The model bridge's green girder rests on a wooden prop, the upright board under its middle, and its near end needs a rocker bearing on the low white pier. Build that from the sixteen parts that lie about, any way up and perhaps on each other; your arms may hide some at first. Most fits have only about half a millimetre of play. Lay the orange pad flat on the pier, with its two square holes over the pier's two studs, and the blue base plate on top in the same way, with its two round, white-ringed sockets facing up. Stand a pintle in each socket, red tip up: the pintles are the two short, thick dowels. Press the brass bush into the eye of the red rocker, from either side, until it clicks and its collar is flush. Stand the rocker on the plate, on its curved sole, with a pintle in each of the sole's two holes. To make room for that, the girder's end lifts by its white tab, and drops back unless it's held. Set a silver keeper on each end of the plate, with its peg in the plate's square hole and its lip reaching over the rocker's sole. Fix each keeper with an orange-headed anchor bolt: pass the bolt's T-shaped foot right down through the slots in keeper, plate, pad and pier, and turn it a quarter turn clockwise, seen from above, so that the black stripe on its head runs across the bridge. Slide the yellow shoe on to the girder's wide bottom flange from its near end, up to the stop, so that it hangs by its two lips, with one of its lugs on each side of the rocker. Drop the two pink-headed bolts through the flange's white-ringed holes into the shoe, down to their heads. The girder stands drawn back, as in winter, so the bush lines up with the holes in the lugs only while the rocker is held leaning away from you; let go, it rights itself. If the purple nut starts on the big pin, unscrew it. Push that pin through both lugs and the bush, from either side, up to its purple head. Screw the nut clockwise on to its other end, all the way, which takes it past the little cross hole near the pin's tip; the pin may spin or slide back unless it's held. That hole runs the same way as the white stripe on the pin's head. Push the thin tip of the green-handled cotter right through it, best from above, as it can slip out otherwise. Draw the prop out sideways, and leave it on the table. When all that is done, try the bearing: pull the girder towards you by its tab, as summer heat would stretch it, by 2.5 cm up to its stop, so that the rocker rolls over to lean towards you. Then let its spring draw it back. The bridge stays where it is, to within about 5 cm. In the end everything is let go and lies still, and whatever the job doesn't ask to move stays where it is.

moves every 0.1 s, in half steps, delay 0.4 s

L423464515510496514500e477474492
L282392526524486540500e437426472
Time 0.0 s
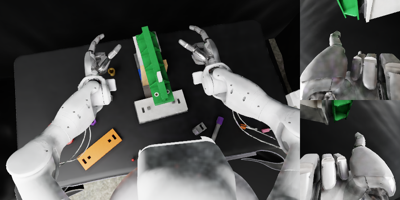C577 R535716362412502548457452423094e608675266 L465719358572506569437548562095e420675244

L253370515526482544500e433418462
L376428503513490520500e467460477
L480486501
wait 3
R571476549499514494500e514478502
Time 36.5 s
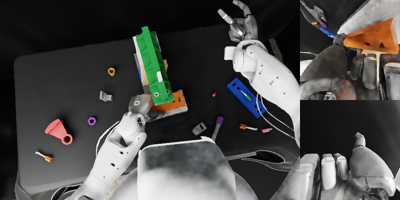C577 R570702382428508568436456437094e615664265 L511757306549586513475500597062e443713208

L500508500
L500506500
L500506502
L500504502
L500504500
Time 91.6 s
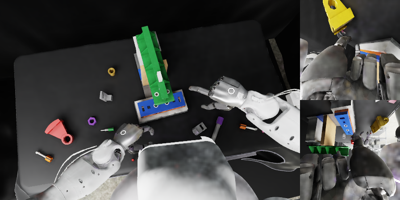C577 R548722307445581522557555438075e636666234 L500760269562578495512497599025e410689204

L465500475e489476492
L487500494e497490495
L498500502
hold
hold
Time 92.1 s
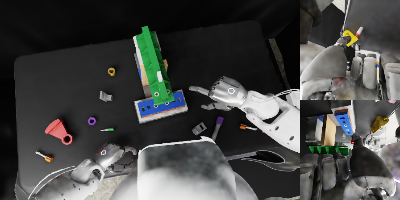C577 R548722307445581522557555438075e636666234 L483763251564576492513499599025e402675201

hold
L502512500
L504522499
L506520499
L504520499
L504518499
L504510501
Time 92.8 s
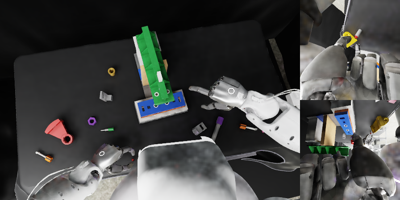C577 R548722307445581522557555438075e636666234 L482765251564577492513499599025e402675201

L502508500
L502510498
L502506498498500500482
L502502500498500500482
hold
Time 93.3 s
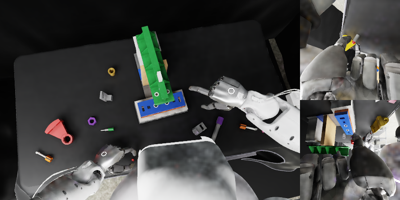C577 R548722307445581522557555438075e636666234 L483769251564577492513499599025e404679202

hold
hold
hold
L498490500500500500505
L498478500
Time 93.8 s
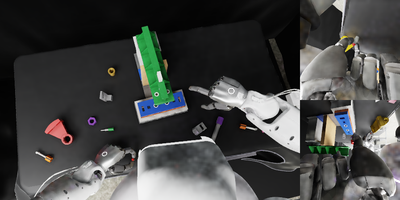C577 R548722307445581522557555438075e636666234 L483770251564576492513500599009e404679202

L498474502
L498472500
L498472500
L498484502
L500496502
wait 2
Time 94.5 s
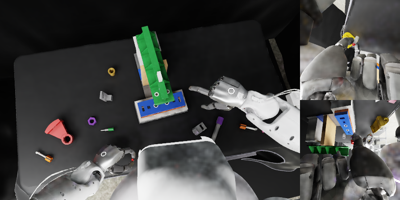C577 R548722307445581522557555438075e636666234 L483764250564576491513500599009e402676201

hold
L508496528504498499500e504508511
L528488597509494497500e516530539
L551468670513490496500e531544574
L571440699515490492500e542542597
L572428677513492492500e542528595
L551442615511496494500e531514565
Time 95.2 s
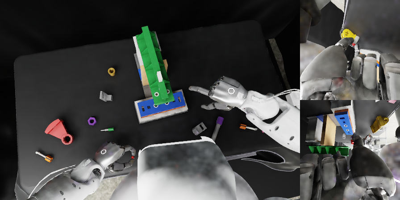C577 R548722307445581522557555438075e636666234 L485762256564576494512498599009e403676204

L522474544e512504526
L505496507
hold
hold
hold
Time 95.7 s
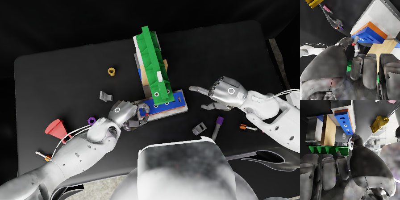C577 R548722307445581522557555438075e636666234 L499749296568573507504487599009e411684223

L517504523495502505500e514504524
L551508562488506514500e542508569
L561500568488506514500e549506576
L536494532495504507500e525500538
L507498505
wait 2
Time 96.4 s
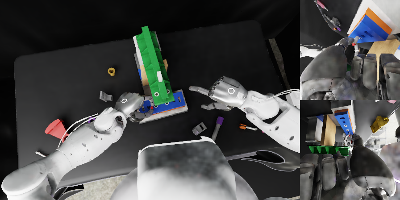C577 R548722307445581522557555438075e636666234 L505751304563577501507493600009e416685230

hold
L500502500
L500506498
L500506498
L500506500
L500506500
L500504498
L502504500
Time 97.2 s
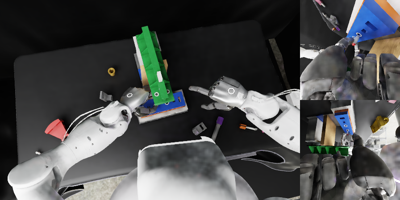C577 R548722307445581522557555438075e636666234 L508751306562579499508495600009e419685235

L502504500
L500504500
L500504500
L500504500
L500504500
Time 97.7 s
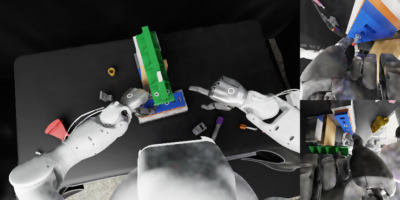C577 R548722307445581522557555438075e636666234 L508752306562579499508495600009e419685235

L500504500
hold
hold
hold
hold
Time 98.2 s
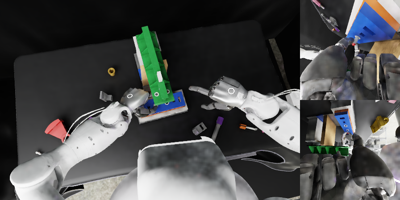C577 R548722307445581522557555438075e636666234 L508753306562579499508495600009e420686235

L500504500
L500506500
L502506500
L502504500502500500515
L500500500502500500515
L500500500500500500507
hold
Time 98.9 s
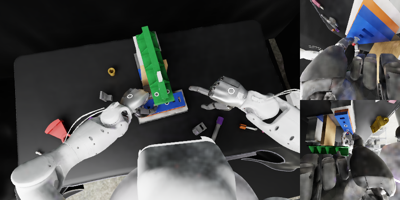C577 R548722307445581522557555438075e636666234 L508754306562579499508495600009e420686235

hold
hold
hold
hold
hold
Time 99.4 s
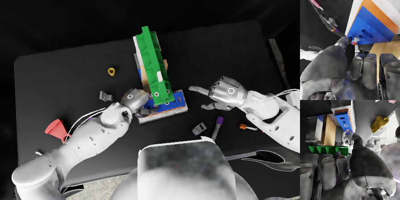C577 R548722307445581522557555438075e636666234 L508754306562579499508494599018e419686234

hold
L478476511e485488494
L431420528504502501500e455460477
L398378535508504501500e435440462
L414398523508504501500e451450466
L460458508e478478485
L494494501
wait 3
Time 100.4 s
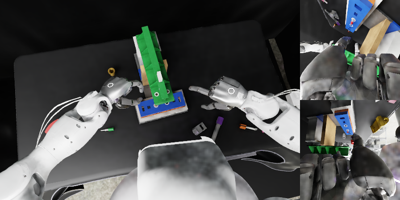C577 R548722307445581522557555438075e636666234 L491734312562579501511490599018e410677229

R500500500500500500460
R500500500500500500460
R500500500500500500475
R500500500500500500490
hold
hold
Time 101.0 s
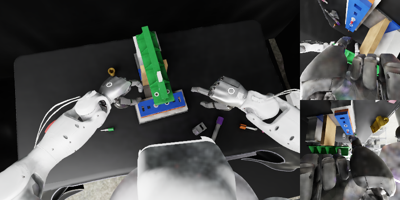C577 R548722307445581522557555438043e636666234 L491734312561579501511490599018e410677229

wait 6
R507508509496506501500e498506502
R523530532481522507500e491522503
R542562555464540513500e483540504
R561592562453554517500e478554501
R575614552446562520500e473562494
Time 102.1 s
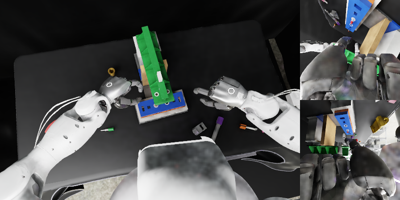C577 R548723308445581522556554437024e635667234 L491734312561579501511490599018e410677229

R582628531442562522500e472562488
R577624510446556522500e472556484
R560602493457546518500e476544484
R536564489474528510500e486526488
R511524494491510505500e495510495
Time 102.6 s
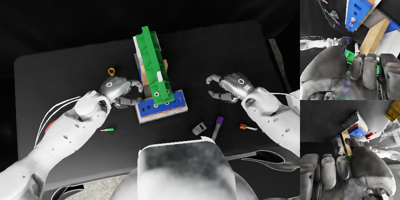C577 R564745321442580515512527404024e631678233 L491734312561579501511490599018e410677229

hold
hold
hold
hold
R498512502
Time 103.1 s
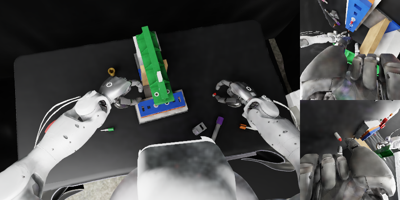C577 R575763321437577512482500402024e626686231 L491734312561579501511490599018e410677229

R496522501
R494520501
R494518501
R494518501
R496510501
R498506500
R498510500
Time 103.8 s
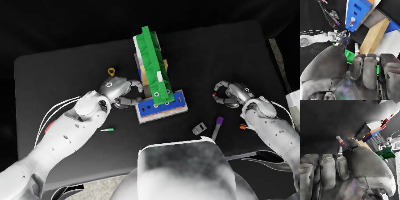C577 R575766321437577512482500402024e625688231 L491734312561579501511490599018e410677229

R498506500500498500482
R498500502500498500482
hold
hold
hold
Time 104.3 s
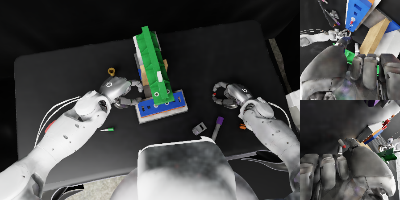C577 R574770321437577512482500402017e622691232 L491734312561579501511490599018e410677229

hold
R500488500500500500506
R500478500
R504474501
R502474500
R502474500
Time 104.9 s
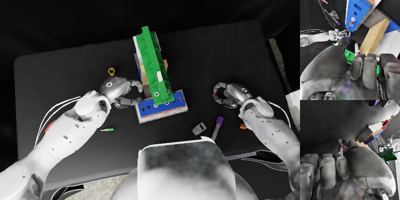C577 R574769321437577511483500402008e623690232 L491734312561579501511490599018e410677229

R504484499
R504496499
hold
hold
hold
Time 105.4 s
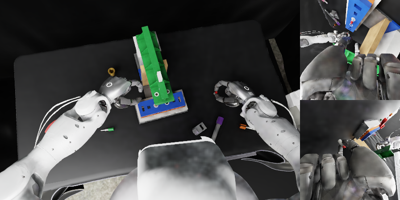C577 R573763321437576511483500402008e626687231 L491734312561579501511490599018e410677229

R426476493501482506500e492506513
R296424469503446519500e472514540
R282408459505440521500e468514548
R398450478504472511500e482506524
R484490498
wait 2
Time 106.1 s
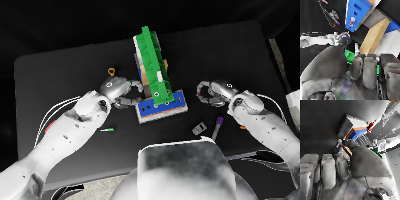C577 R548753316430571496507500400008e623688235 L491734312561579501511490599018e410677229

hold
R471502492498490498500e488504514
R409506476498468490500e461512545
R372504466497452481500e441514568
R401496475500462484500e449506557
R457494491501484494500e478500525
R492498499
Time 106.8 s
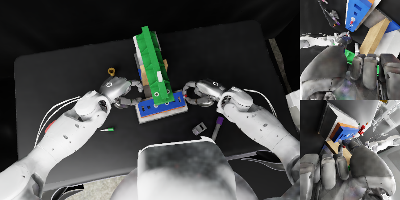C577 R535750313431571486521500402008e620689240 L491734312561579501511490599018e410677229

hold
hold
hold
hold
R500504500
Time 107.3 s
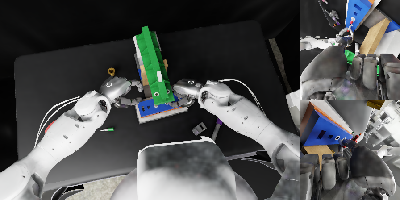C577 R519750309442576471541497409008e612691249 L491734312561579501511490599018e410677229

R502508500502500498500
R500508498
R500506498
R500504500
R500504500
R498504500
R498506500
R500506498
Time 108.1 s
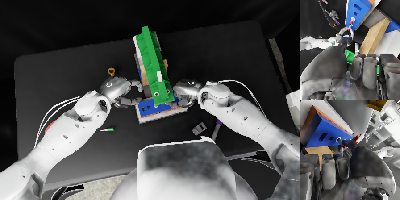C577 R520752309442577472541497409008e611691249 L491734312561579501511490599018e410677229

R500504498
R500504500
R500504500
hold
hold
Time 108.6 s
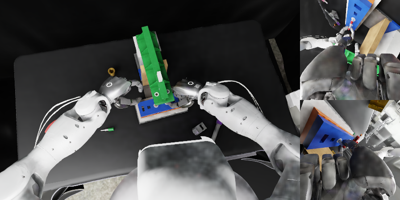C577 R519753309442577472541498409008e611691249 L491734312561579501511490599018e410677229

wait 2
R500504500
R500508500
R500506500
R500504500500500500516
R500502500500500500516
R498500500500500500507
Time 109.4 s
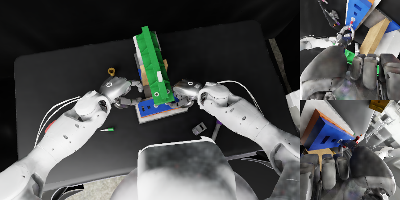C577 R519754309442577472541498409008e610692249 L491734312561579501511490599018e410677229

hold
hold
hold
hold
hold
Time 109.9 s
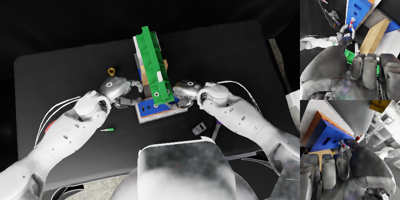C577 R519754309442577472541498409018e611691249 L491734312561579501511490599018e410677229

hold
hold
R524470514e518484501
R568414535e549456497
R575402538e554450494
R538452518e527474496
R508492501
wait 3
R477416543510508512500e500490510
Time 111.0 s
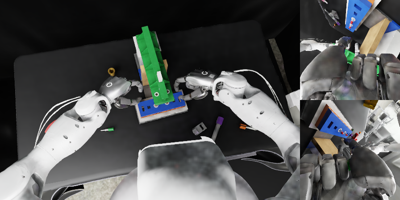C577 R530740315443577472541498409018e618684249 L491734312561579501511490599018e410677229

R442254600529522537500e500474526
R459312573524516528500e501480518
R478366535515508519500e500484514
R487414520508506511500e501490508
R497474508
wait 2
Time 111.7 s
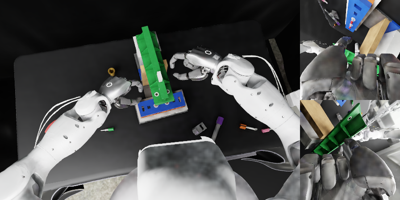C577 R523709327429569488531516406018e618681252 L491734312561579501511490599018e410677229

hold
R476504482484502510500e489522494
R437512448456504524500e465562480
R434514441452502525500e457568475
R468508469478498513500e478534487
R493500493
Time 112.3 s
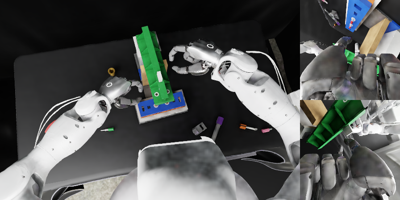C577 R520698329424564491527519406018e618681253 L491734312561579501511490599018e410677229

hold
hold
hold
R500500500500500500526
R500500500500500500526
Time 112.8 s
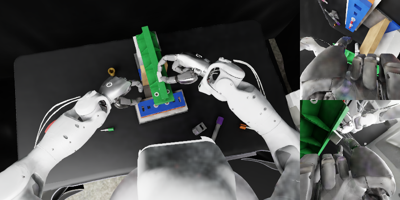C577 R511700321417551479525500403018e612690249 L491734312561579501511490599018e410677229

R500500500500500500512
hold
hold
hold
hold
R500506500
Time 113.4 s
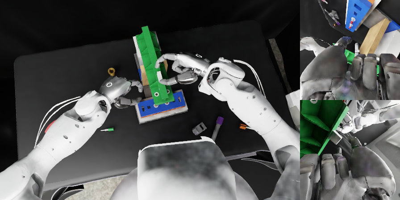C577 R511700321417551479525500403043e612690249 L491734312561579501511490599018e410677229

R500512500
R500512500
R500510500
R500510500
R498510500
R498508500
R500508500
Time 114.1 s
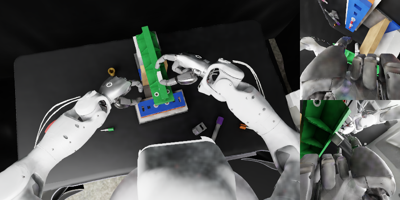C577 R511702321417551479525500403044e612691249 L491734312561579501511490599018e410677229

R500506500
R500506500
R500508500
R500508500
R500508500
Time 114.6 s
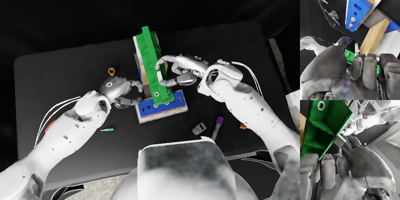C577 R511704321417551479525500403044e611691249 L491734312561579501511490599018e410677229

R500508500
R500508500
R500508500
R500506500
R500502500500500502474
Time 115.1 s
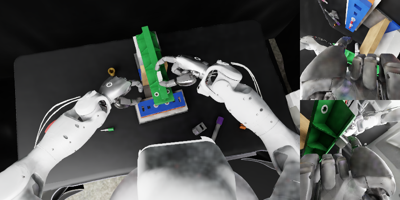C577 R511705321417551479525500403044e611692249 L491734312561579501511490599018e410677229

R500500500500500502474
R498500500498502500492
R498500500498500500494
R500502500500500500494
R500502500500500500494
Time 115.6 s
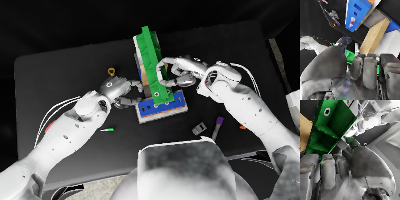C577 R511707321416550479525500403030e611692248 L491734312561579501511490599018e410677229

R500502500500500500504
hold
hold
hold
L500500500500500500540
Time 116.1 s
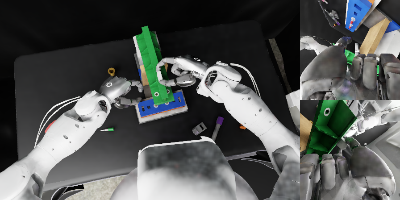C577 R511707321416550479525500403028e611692248 L491734312561579501511490599018e410677229

L500500500500500500540
L500500500500500500540
L500500500500500500534
L500500500500500500519
L500500500500500500506
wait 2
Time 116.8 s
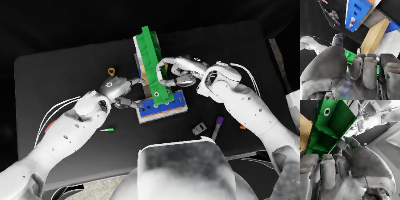C577 R511707321416550479525500403028e611692248 L491734312561579501511490599076e410677229

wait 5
L500498500e500500500
L500496500496498497500e500500498
L500496500495494493500e500502498
L500494502493492491500e499504496
L499490504492492487500e501506494
L501488504489490482500e501508492
L499486506487486480500e500508490
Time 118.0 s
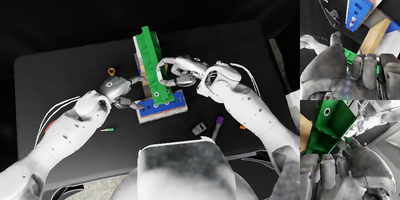C577 R511707321416550479525500403028e611692248 L491733312563578500510491599088e410677228

L497486506485484480500e500510490
L495484507484484475500e500510488
L495482509482482473500e500512486
L490480511482480471500e500512484
L486480510480480469500e500512484
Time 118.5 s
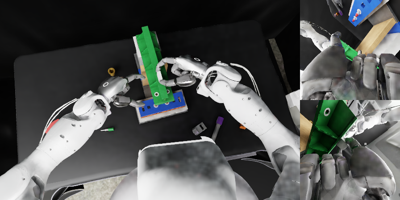C577 R511707321416550479525500403028e611692248 L491730313573569500500499600088e410678227

L482478513479478466500e501512482
L478480515477478464500e501512482
L474480514477476462500e501512480
L467480515478476460500e499512478
L461482516476476460500e499512478
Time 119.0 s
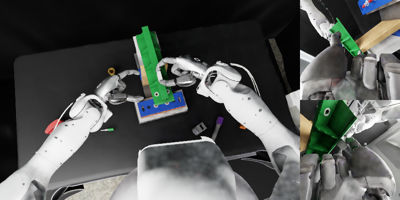C577 R511707321416550479525500403028e611692248 L489724316590544506484521596088e410682222

L457484516476474458500e500512476
L451486515474474456500e500510476
L445488516476474456500e500510476
L439490515476474456500e500510474
L436492510477474454500e500510472
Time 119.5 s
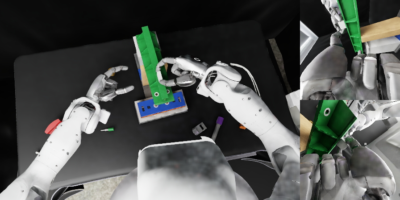C577 R511707321416550479525500403028e611692248 L480718321597510522476550583088e410685217

L432496508477472454500e500508472
L430500508479472452500e500506474
L426502505479474452500e500506474
L423504500481474453500e500506472
L421506498483474453500e500504472
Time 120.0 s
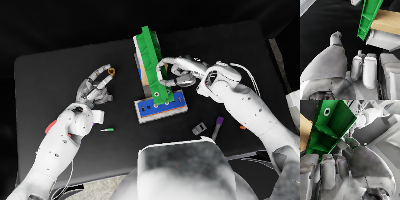C577 R511707321416550479525500403028e611692248 L464714325585477547485576564088e410688210

L420508494483474455500e500502472
L421512490485474455500e500502472
L421514488487476455500e500500474
L422514484489476456500e500500474
L424514480489476456500e500498474
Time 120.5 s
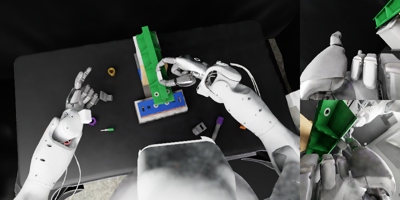C577 R511707321416550479525500403028e611692248 L443715326553455572510588547088e410689202

L428516479490476458500e500498476
L429516477492476460500e500498476
L431514475494478463500e499498478
L437516476495480465500e499496480
L441516475495480465500e499496480
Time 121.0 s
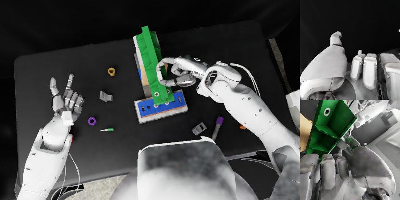C577 R511707321416550479525500403028e611692248 L421718322513450586537583543088e410689195

L443512473497482467500e501496480
L449512474498482471500e501496482
L453512477498484473500e500496484
L457510477500486474500e500496486
L463510478499486478500e500494486
